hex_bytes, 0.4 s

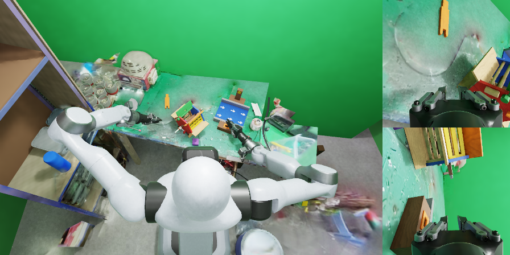R 235 1154 674, -55 10 83, 8 -98 17, 20. L -189 1141 666, 57 75 33, 77 -63 11, 24. Camera 1247, 1 88 48, 100 -1 0

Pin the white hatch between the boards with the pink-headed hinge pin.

60B8467AE82D4878D1CB58076BF7C7A869C563FBD6
